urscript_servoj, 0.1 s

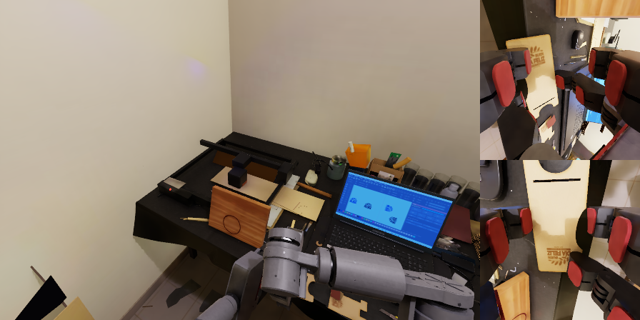R joints 147 -104 8 67 35 -98 10, 555 -168 3, 30 -19 -94, -86 37 -35, 78. L joints -80 -110 157 -86 49 54 -133, 585 -102 64, 69 -44 -57, 48 -30 82, 106. Torso joints 582. Base. Camera 130 1 802, 83 0 -56, 0 -100 -1
servoj([2.5718, -1.8067, 0.1421, 1.1747, 0.6079, -1.7148, 0.1734]) # right
rq_move(68) # right
servoj([-1.4047, -1.9171, 2.7435, -1.4929, 0.8580, 0.9439, -2.3283]) # left
rq_move(0) # left
set_torso([0.582])
set_base([0.000, 0.000, 0.0000])

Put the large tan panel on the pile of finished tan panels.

servoj([2.5714, -1.8064, 0.1411, 1.1751, 0.6064, -1.7173, 0.1745]) # right
rq_move(105) # right
servoj([-1.4030, -1.9176, 2.7434, -1.4926, 0.8579, 0.9459, -2.3288]) # left
set_base([0.000, 0.000, -0.0007])
